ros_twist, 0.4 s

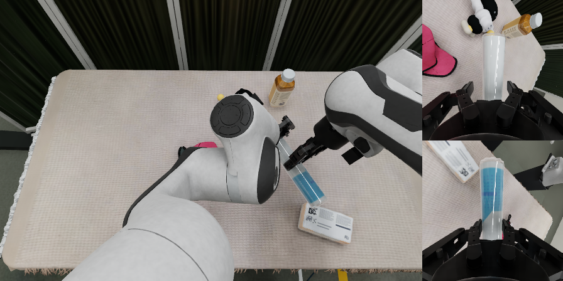R 461 -192 199, -24 41 -88, -42 78 47, 39. L 518 -139 200, 24 -43 -87, 42 -76 49, 71. Camera 258 39 812, 40 -2 -92, -3 -100 1

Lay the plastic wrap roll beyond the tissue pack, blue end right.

right_twist: {linear: {x: 0.000, y: 0.000, z: 0.000}, angular: {x: 0.00, y: 0.00, z: 0.00}}
right_gripper: {position: 0.000}
left_twist: {linear: {x: 0.000, y: -0.001, z: 0.001}, angular: {x: 0.00, y: 0.00, z: 0.00}}
left_gripper: {position: 0.072}
